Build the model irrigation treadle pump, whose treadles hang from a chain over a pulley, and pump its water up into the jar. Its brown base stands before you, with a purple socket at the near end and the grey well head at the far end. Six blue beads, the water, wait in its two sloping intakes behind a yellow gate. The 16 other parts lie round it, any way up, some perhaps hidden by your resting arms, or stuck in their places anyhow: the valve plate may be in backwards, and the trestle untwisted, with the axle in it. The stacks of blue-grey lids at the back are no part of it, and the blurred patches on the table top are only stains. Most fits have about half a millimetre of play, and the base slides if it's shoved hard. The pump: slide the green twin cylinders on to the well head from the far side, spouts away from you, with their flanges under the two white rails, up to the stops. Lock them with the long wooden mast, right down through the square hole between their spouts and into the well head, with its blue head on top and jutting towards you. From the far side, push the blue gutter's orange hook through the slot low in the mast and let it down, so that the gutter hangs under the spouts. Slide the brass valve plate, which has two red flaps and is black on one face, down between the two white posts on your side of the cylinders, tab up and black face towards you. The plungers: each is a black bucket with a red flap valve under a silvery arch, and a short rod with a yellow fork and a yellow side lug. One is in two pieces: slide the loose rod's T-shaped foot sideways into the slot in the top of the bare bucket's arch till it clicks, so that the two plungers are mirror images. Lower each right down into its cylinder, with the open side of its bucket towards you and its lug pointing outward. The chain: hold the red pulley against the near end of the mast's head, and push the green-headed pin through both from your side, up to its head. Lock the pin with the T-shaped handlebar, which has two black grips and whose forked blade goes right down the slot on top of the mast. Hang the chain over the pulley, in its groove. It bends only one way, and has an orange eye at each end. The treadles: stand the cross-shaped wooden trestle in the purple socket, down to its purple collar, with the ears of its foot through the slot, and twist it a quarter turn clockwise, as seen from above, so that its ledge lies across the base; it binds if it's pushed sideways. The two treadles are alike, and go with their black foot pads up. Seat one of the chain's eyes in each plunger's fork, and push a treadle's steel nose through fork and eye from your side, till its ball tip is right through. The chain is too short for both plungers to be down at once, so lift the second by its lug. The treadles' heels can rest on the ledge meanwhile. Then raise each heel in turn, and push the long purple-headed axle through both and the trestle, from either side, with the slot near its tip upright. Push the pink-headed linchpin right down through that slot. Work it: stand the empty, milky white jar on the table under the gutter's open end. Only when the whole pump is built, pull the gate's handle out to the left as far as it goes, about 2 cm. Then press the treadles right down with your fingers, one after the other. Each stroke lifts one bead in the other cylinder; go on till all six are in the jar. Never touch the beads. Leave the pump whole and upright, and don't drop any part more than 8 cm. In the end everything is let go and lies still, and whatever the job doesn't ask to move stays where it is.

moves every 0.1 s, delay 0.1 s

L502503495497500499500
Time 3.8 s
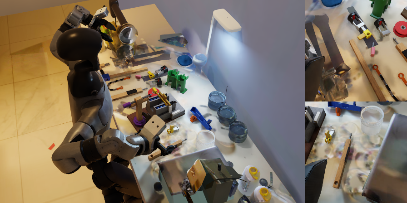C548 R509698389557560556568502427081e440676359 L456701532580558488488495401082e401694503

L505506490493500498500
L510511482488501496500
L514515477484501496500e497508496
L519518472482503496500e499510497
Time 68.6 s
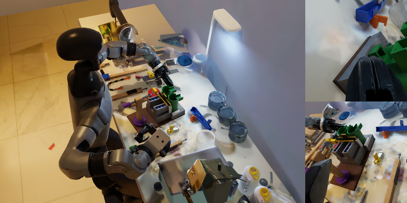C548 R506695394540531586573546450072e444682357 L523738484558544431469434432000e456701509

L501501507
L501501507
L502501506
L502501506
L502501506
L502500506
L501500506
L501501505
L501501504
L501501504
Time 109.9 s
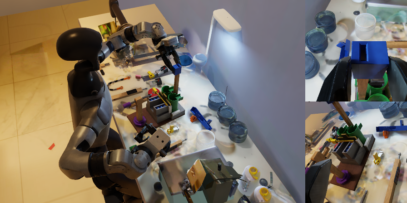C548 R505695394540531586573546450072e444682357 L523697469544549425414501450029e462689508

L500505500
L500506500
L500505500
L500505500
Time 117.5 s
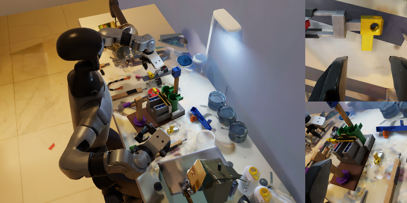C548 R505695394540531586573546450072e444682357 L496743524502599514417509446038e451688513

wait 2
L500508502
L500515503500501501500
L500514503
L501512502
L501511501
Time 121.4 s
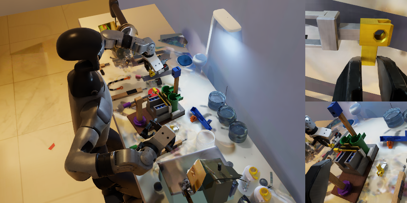C548 R511694401539522589576548455072e448683356 L496747525502599512415508447013e452690513

R514495518511500498500 L511476492498504496490
R513493520513500498500e514517500 L516471487497507494490
R512491523514499497500e516519501 L518468485497508492490
R507493522513498498500 L517468484496509492490
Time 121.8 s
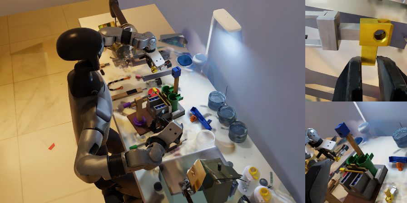C548 R516691408539506592578550463072e454687356 L500739522507599509413511452013e452686513

R503495520513498499500 L518467482495509492490
R502491521514498498500 L520464480495510491490
R501494514509499499500e507519503 L514475487497507493490
R498494513509499498500e505523504 L513476485496507493490
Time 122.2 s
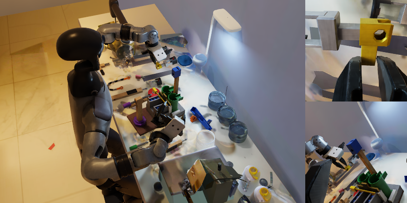C548 R518688415537491592580553473072e458693357 L505728516516599503409516461013e452683512

R495494515510498498500 L515472481495509492490
R493494520511497498500 L519465477494510490490
R496494514508498498500 L514475484496507493490
R493493513509498498494e503521508 L513475484496507493490e503488497
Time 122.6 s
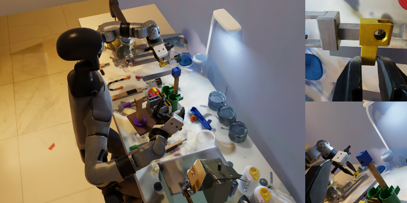C548 R517685420536478591582554481072e460701359 L510720509524597495407522470013e453680512

R491491515511498497494e503527511 L514471481495508491490e503486496
R488491518512497496500 L516469477494510490490
R486493519511497496500 L515471476494510490490
R484491518512497495500 L516468474494511489490
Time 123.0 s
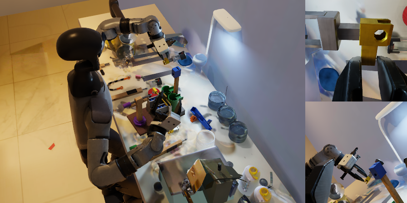C548 R515682424534463587584554490067e460709362 L514711502532594487407529478013e454677510

R484491517512497495500 L515467475494510489490
R483491517513497495500 L513467474493510489490
R482492517514497495500e499528524 L513466473493511488490
R483493516512497495500e499525524 L511469476493510489490
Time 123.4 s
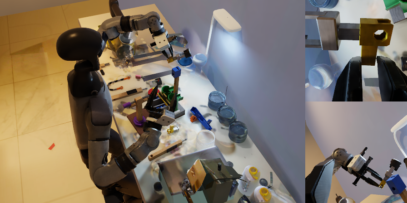C548 R510679428531447579586551500067e459717368 L519701494540588476408539488013e456675509

R483494517512497495500 L510469474493510488490
R482495518513496494500 L510467472492511487490e502490495
R484495516511496495500 L508471475494510488490e502491496
R484497516512496494500 L506474475493510489490
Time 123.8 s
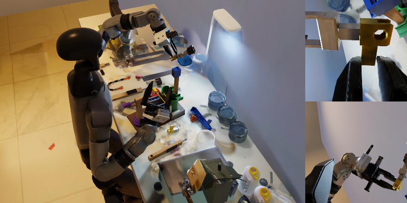C548 R506677432528433569588546510067e458726378 L522692484548580464414550496013e458673508

R484497517515496493500 L506474472492511488490
R487498514512496494500 L504477477493509489490
R491502516512496494500 L502476476493510488490
R493504516516496493500 L501475472492512486490
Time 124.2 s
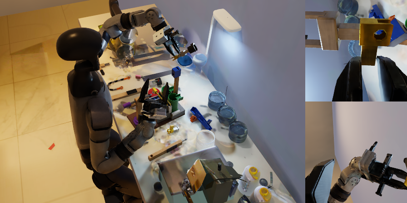C548 R504676435523421557590539518067e457731388 L524685476552571452420560502013e459672507

R497507518518496494500 L498473466490515484490
R500510518515496493500 L496474465490515484490
R498506514509496495500e508502518 L496481476493510489490e501501500
R495502509504497497500e507500504 L498487488496505494490e500499500
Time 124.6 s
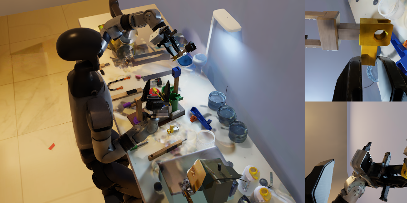C548 R505679439518410540592530526067e458734398 L523678466554557438431572507013e459673507

R496501509504496496500 L496488486495507492490
R496498507505496496500e508500505 L496489488496505493490e499502501
R500501508507496497500 L493486481494509489490
R496499507505497497500 L490485477492511486490
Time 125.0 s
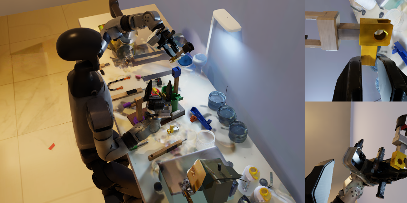C548 R506681440516408537592527527067e460734400 L522676462553550432437577509013e459675507

R495498507504497497500 L486485473490514483490
R493496505502497497500 L481487473490515483490
R492495505501496497500 L480489475490514483490
R492494505501496497500 L485491484493510488490
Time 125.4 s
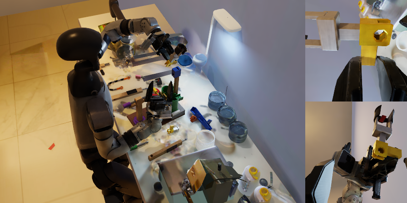C548 R507683441516407534592526528067e461734402 L518674453548534419452587508013e458678509

R492493505501496497500 L487494488495508489490
R492493505502497497500 L488496490495506490490
R492494505502496497500 L488498490496506491490
R492494505501497497500 L490496492497505492490
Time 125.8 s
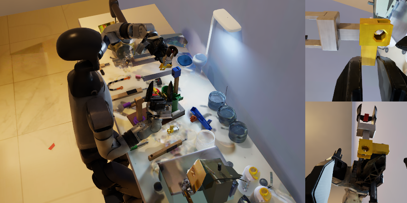C548 R507683441516407534592526528067e461734402 L513674449543523413463593506013e457682510

R492494505501497497500 L493497495497504494490
R492494505501497497500 L495499497498503495490
R492494505501497498500 L495499497498502496490
R492494505501496497500 L495499497498502496490
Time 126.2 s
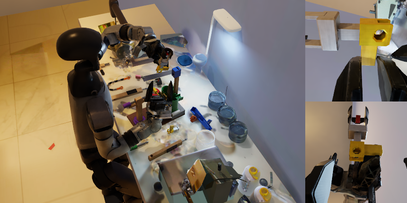C548 R507683441516407534592526528067e461734402 L511675447540519410468595505013e457684510

R492493505501496497500 L496499497498502496490
R492493505501496497500 L496499498498502496490
R492494505501497497500 L497498498498502496490
R492494505501497497500 L498497499499501497490
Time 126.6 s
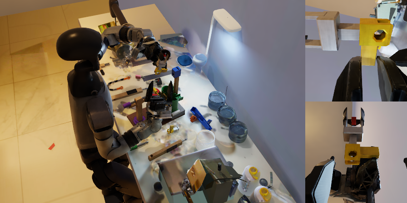C548 R507683441516407534592526528067e461734402 L509676446539516409470595504013e456685511

R492494505501497497500 L499496500
R492494505501497497500 L500496500
R492494505502496498500 L500496500
R493494504501497498500 L501496500
